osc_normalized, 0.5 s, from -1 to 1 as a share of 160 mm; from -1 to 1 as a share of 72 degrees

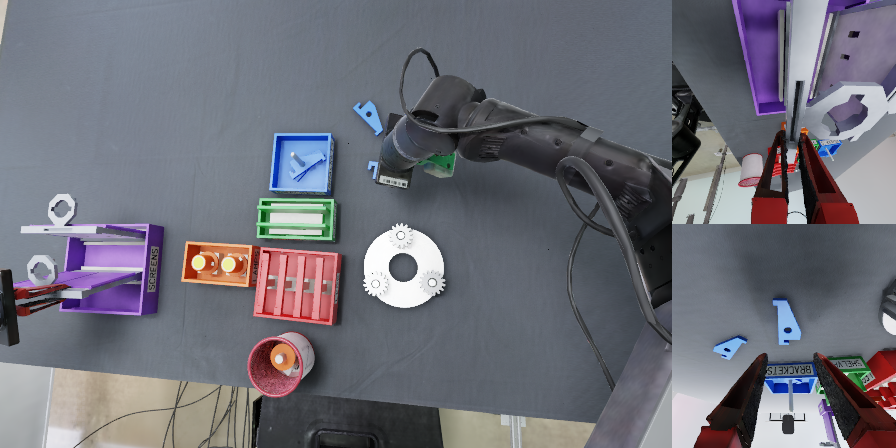R 483 -168 63, 6 33 -94, -98 18 0, 46. L 261 342 162, 21 -27 -94, 98 -1 22, 12. Camera 297 -210 676, 13 19 -97, 1 -98 -19

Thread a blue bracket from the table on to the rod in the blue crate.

[0.000, 0.000, 0.000, 0.000, 0.000, 0.000, -0.14, 0.001, 0.002, -0.011, -0.004, 0.016, -0.001, 1.00]
